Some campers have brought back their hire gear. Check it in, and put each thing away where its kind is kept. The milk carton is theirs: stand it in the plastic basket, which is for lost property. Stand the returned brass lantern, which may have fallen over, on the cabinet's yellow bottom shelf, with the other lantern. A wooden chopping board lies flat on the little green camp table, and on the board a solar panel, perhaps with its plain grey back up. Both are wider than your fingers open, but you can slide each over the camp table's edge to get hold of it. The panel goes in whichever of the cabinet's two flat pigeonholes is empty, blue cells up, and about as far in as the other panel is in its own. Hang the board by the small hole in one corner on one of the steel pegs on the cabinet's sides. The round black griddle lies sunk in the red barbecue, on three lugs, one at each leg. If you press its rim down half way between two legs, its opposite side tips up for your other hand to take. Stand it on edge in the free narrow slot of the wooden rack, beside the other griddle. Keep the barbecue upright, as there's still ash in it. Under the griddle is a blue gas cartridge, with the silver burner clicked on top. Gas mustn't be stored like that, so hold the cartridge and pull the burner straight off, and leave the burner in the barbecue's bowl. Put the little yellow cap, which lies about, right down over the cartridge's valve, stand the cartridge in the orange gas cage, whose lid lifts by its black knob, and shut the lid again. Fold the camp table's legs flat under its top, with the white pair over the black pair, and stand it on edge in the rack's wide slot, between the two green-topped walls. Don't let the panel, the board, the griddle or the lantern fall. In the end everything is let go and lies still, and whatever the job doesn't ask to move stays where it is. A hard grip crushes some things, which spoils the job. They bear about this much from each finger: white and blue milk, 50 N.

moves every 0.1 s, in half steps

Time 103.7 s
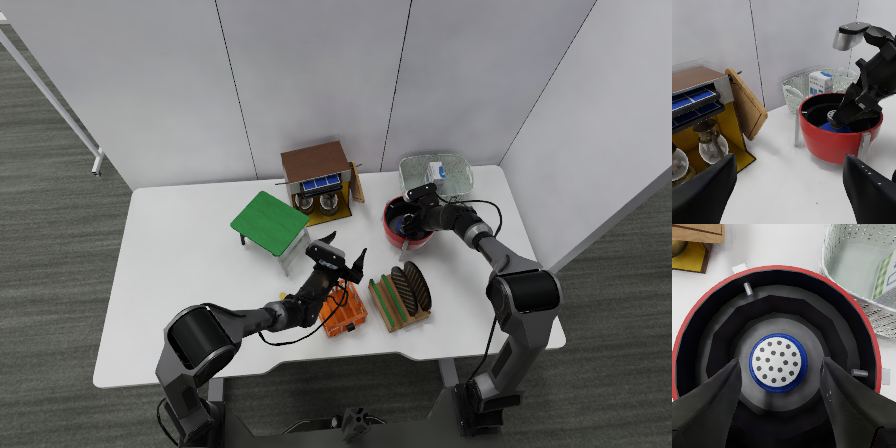C560 R551734389476583551590499543056 L507715360548525584586507449077

R489516509
R491516508
R489514509
R491512508
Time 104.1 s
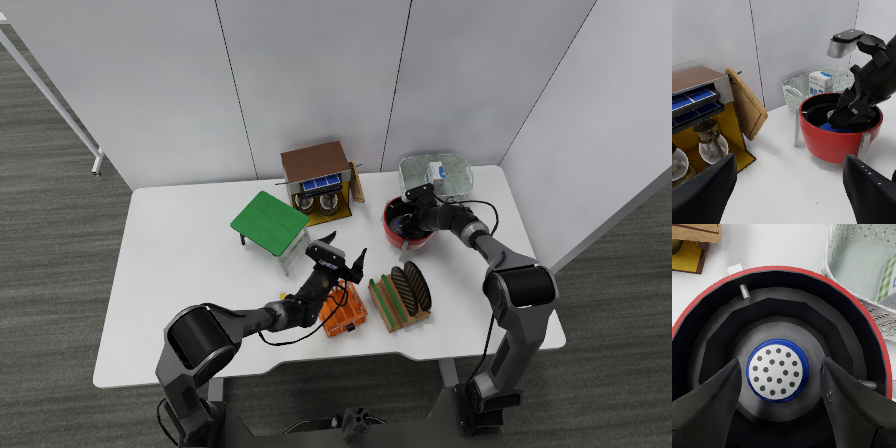C560 R551736390476583551590499543056 L507715360548525584586507449077

R490508503
R493504500
R495502499
R495502499
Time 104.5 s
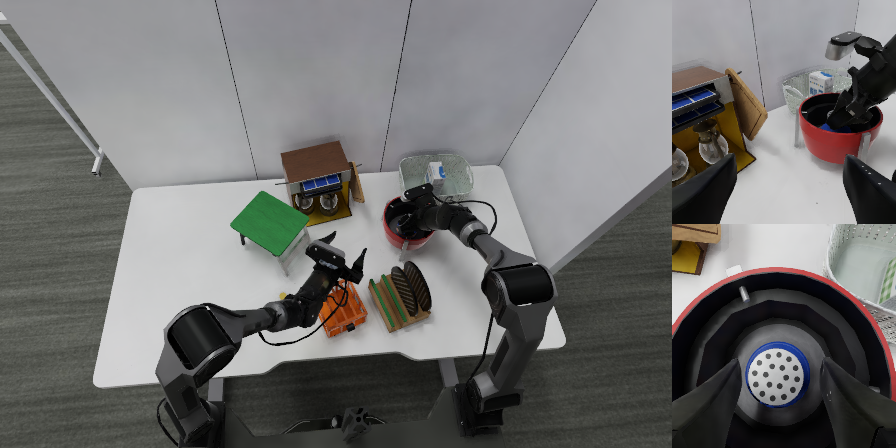C560 R550737391476583551590499543056 L507715360548525584586507449077

R495502499501496497460
R495502499501496497460
R495502499499496498460
R499502498499498498464
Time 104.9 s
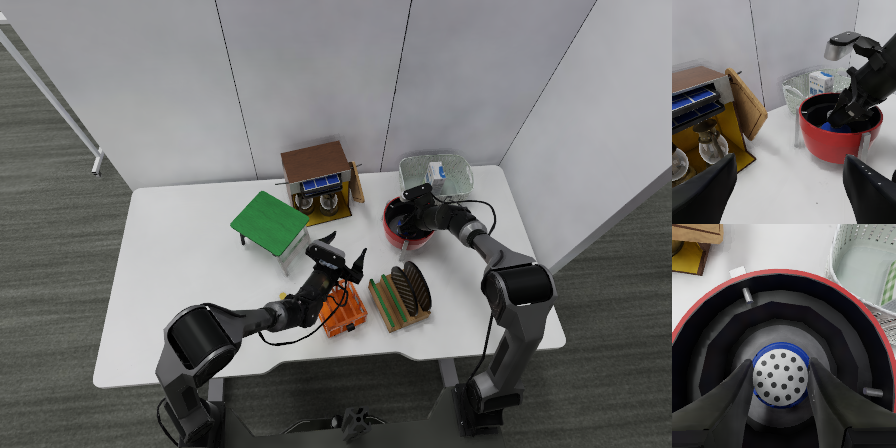C560 R550737391476583551590499544037 L507715360548525584586507449077

R499502498499498498464
R499502498500498500464
hold
hold
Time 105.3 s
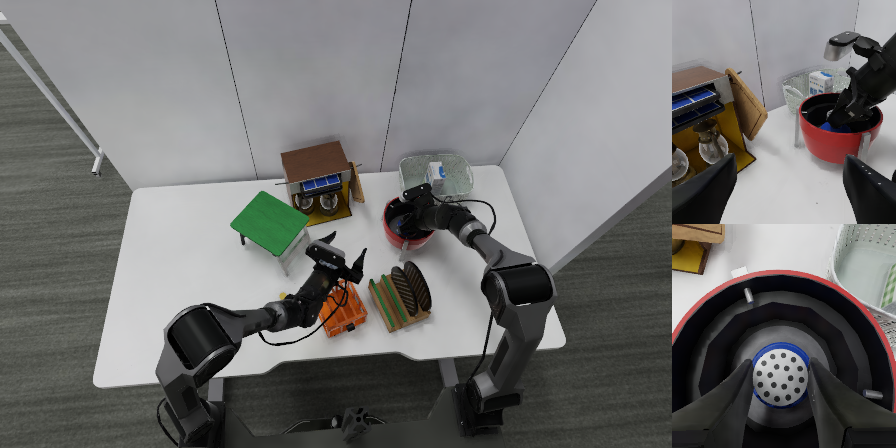C560 R550737391476583551589498545037 L507715360548525584586507449077

hold
hold
R501472497
R501442497
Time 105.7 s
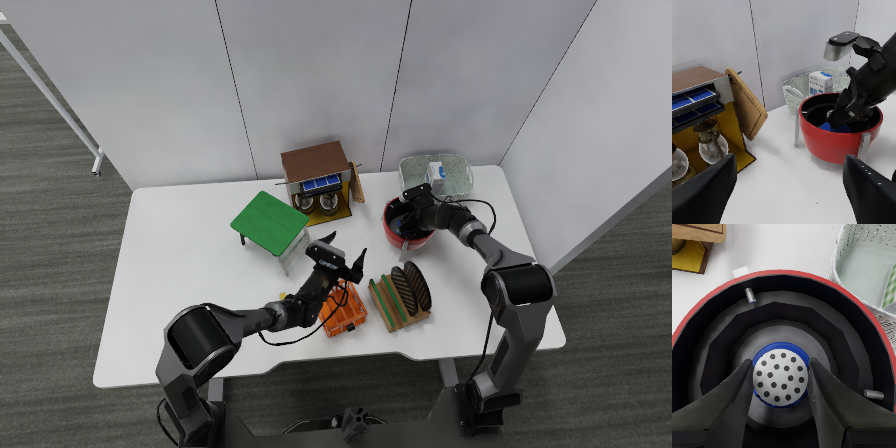C560 R549736391476583550589499545037 L507715360548525584586507449077

R501408497
R503378501
R488364496504502502490
R472368489503500505490
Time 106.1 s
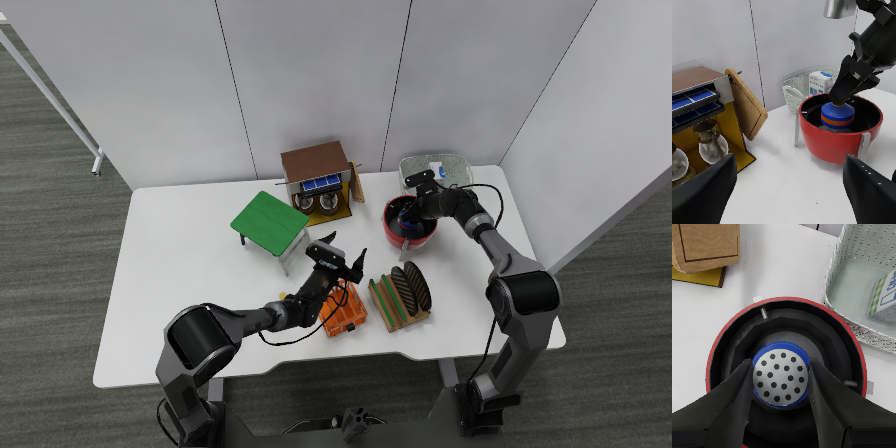C560 R548722390475584548589501545037 L507715360548525584586507449077

R450402476498500508490
R436432468495498510490
R427452465494498513490
R450462476497500511490
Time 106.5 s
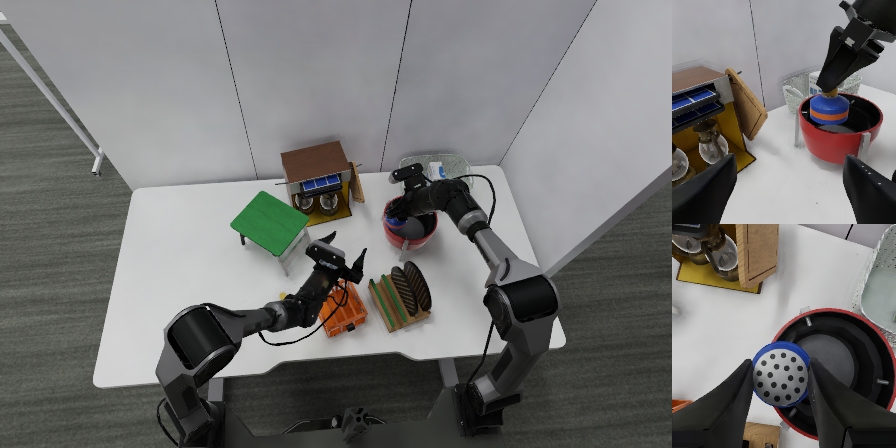C560 R537714385470586542588507547037 L507715360548525584586507449077

R449464477497500511490
R438462475497500514490
R434462472498500515490
R444468478498500513490
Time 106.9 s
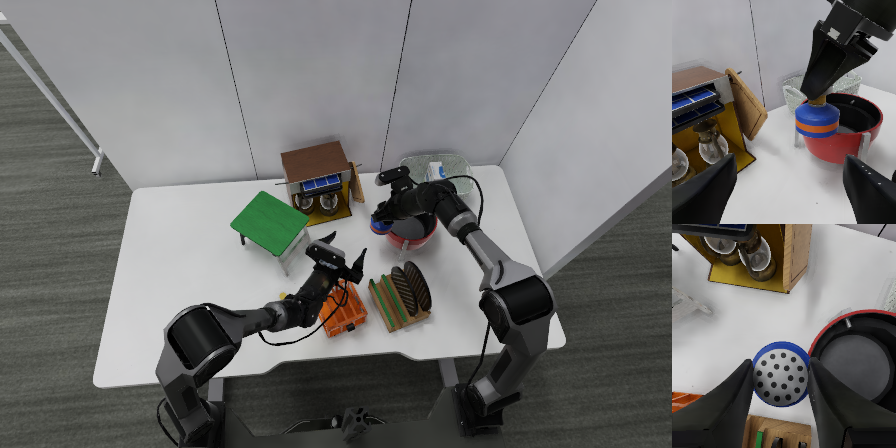C560 R528713381466586538587513548037 L507715360548525584586507449077

R454470481497500511490
R460470484497500511490
R464474487499500510490
R467480487499502510490
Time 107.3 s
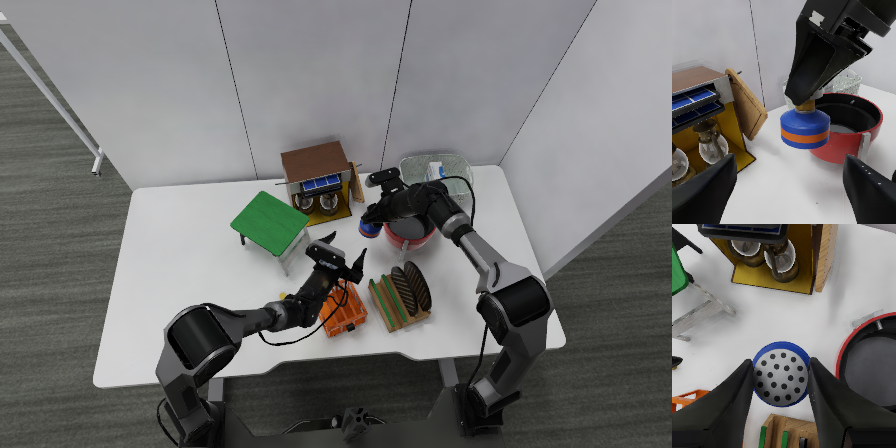C560 R521711378462585536586518549037 L507715360548525584586507449077

R473482491498502508490
R478482495500502507490
R481482495500502507490
R481482495500502507490
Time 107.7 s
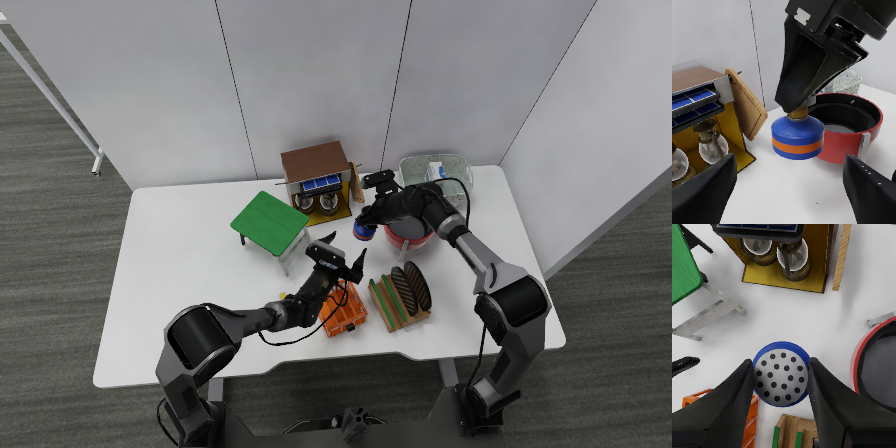C560 R517711376460585534585521548037 L507715360548525584586507449077

R481480495500502507490
R484480496501502506490
R487480498
R494482501
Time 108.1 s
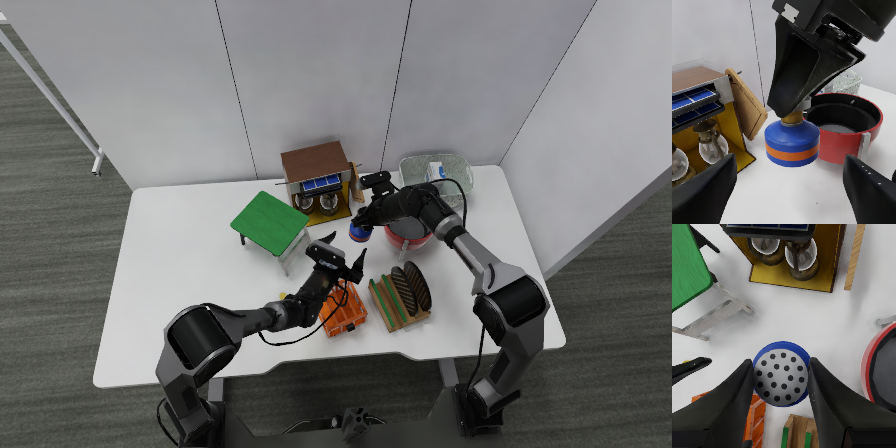C560 R515711375459585533585522548037 L507715360548525584586507449077

R498482504
R498482504
R498482504
R498482504
R498484504
R499486503
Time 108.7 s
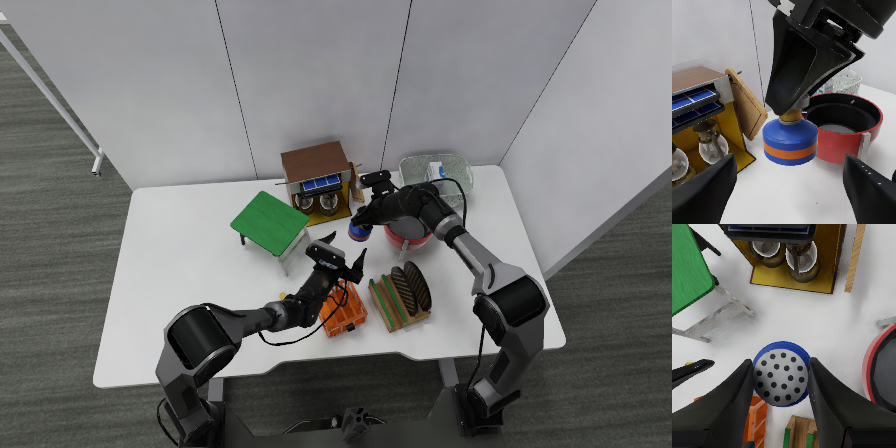C560 R515710375459585534585522548037 L507715360548525584586507449077

R499488503
R501490502
R500492500
R500494500
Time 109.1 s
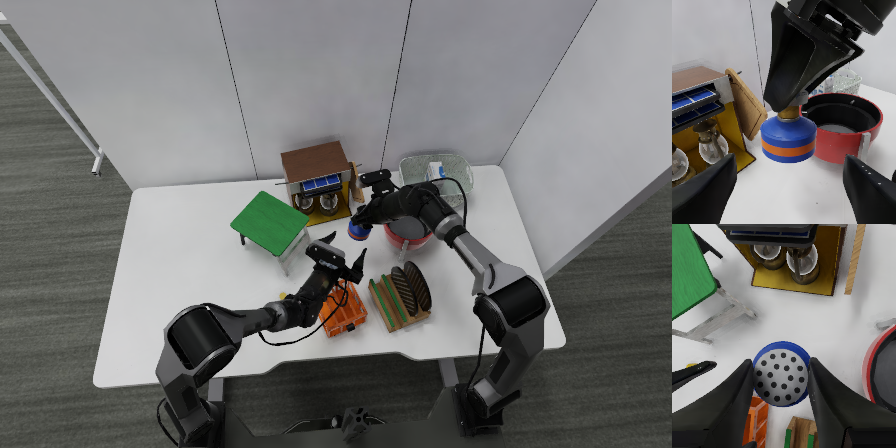C560 R515709375458584534585523548037 L507715360548525584586507449077

hold
hold
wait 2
L509506518503500498500
L517514536507500496500
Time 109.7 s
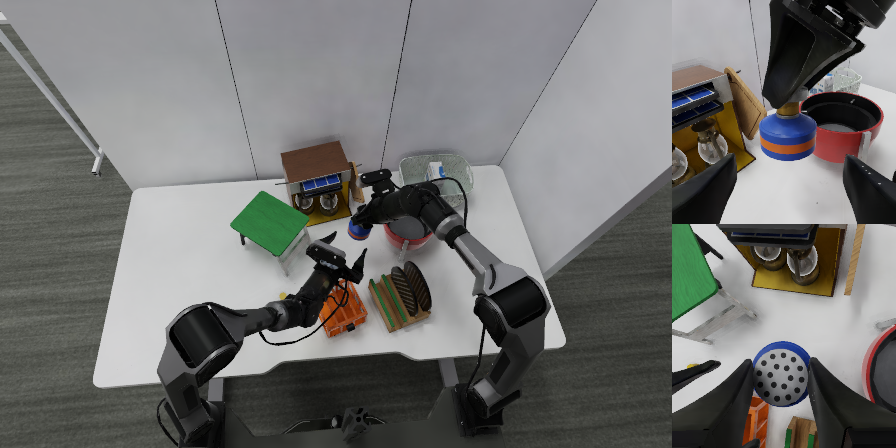C560 R515709375458584534585523548037 L509717362549524584585507448077

L515510533507500496500
L517502536505500497500
L519498535
L520498537504500495500
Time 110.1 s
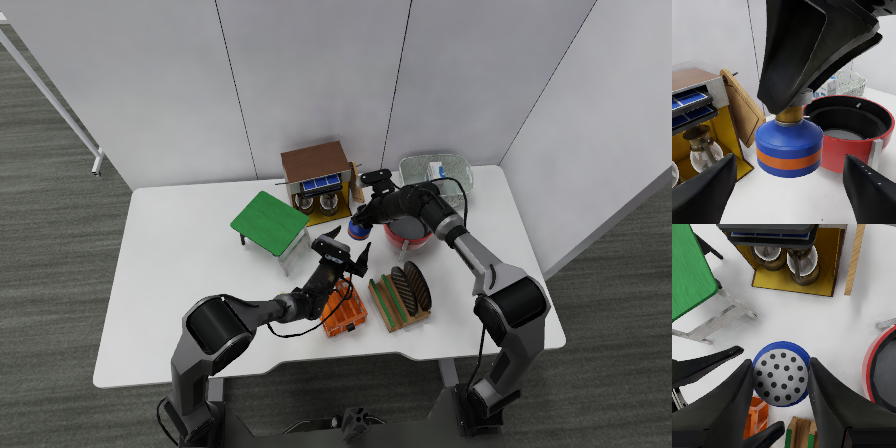C560 R515709375458584534585523548037 L511718367549522585586507449077

L515502528
L512502523
L511498522
L511498519
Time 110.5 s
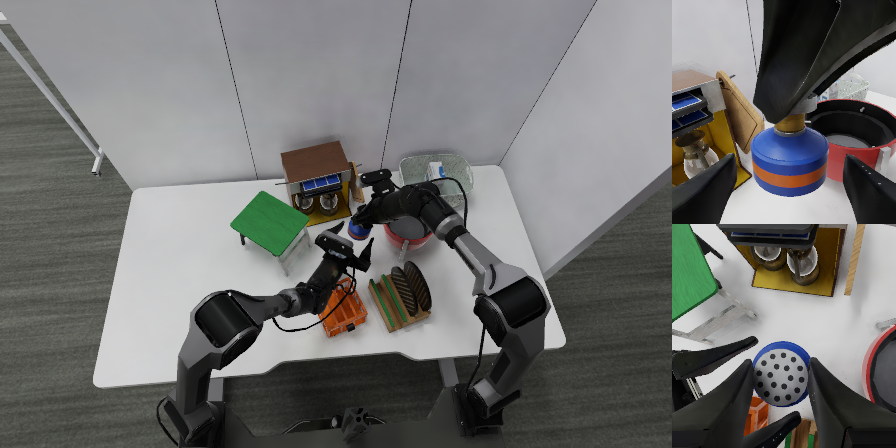C560 R515709375458584534585523548037 L513719370549521585586507449077

L511498519
L511500519
L510502520
L508502514
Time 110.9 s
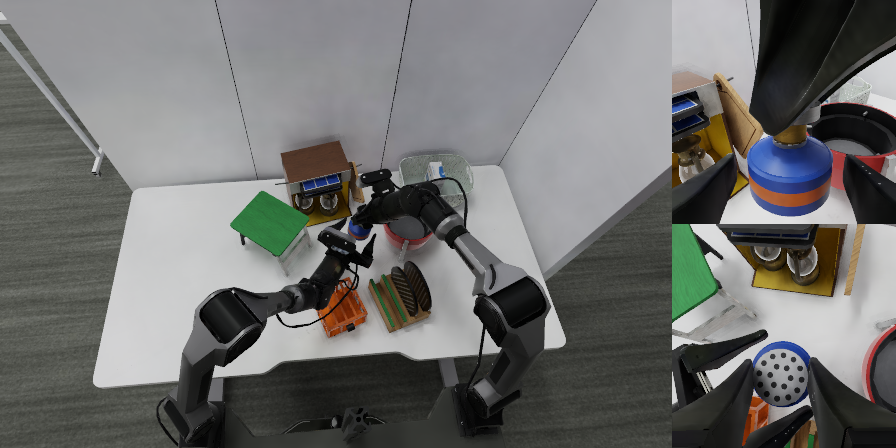C560 R515709375458584534585523548037 L514719373549520585586507449077

L505500509
L503500505
L502498503
L502498503
